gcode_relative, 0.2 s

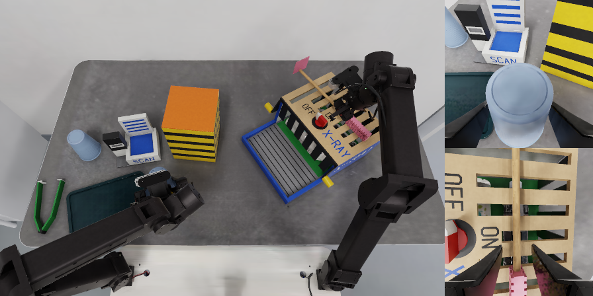R 465 -355 206, 32 2 -95, 52 -84 16, 36. L 242 190 139, 67 30 -67, 36 -93 -6, 68. Camera 2 8 893, 43 1 -90, 2 -100 0

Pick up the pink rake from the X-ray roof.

T1 G91 G1 X3.6 Y-0.3 Z-11.0 A0.0 B0.0 C0.0 S36.4
T2 G91 G1 X-0.1 Y14.2 Z0.2 A-0.4 B6.9 C4.2 S61.8
